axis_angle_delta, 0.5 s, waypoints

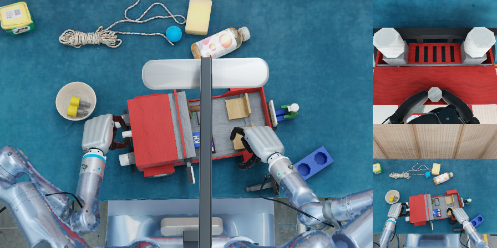R 283 -123 114, -21 79 -57, 97 22 -6, 68, tips -39 88 126, -52 141 137, -53 87 95, -55 85 65, -70 83 53. L 328 178 122, 13 -78 -62, 99 16 1, 16, tips 19 102 111, 43 111 135, 38 76 82, 48 75 63, 62 70 51. Camera 49 14 1346, 25 0 -97, 0 -100 0

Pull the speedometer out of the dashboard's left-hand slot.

right position: 3.6 8.3 0.3; rotation: -0.63 -0.61 -0.47 6.8; gripper: 6.4
left position: 0.0 0.0 0.0; rotation: -0.31 0.81 -0.50 0.1; gripper: 0.0; thumb: 0.0 0.0 0.0; index: 0.0 0.0 0.0; ring: 0.0 0.0 0.0; little: 0.0 0.0 0.0
